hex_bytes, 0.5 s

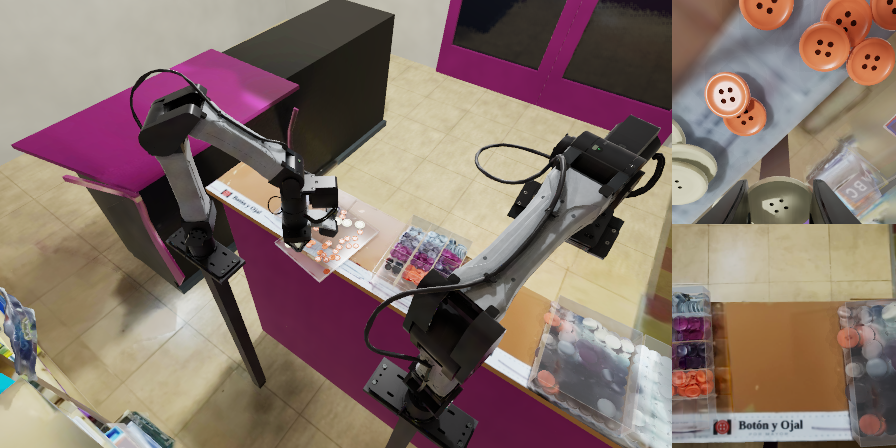R 368 504 420, 29 87 39, 80 0 -60, 98. L -93 797 610, 0 100 -1, 11 -1 -99, 26. Camera 827, 0 76 65, 100 0 0

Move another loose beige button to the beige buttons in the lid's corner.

8008008008008008000007E87F88327F17C3801C73
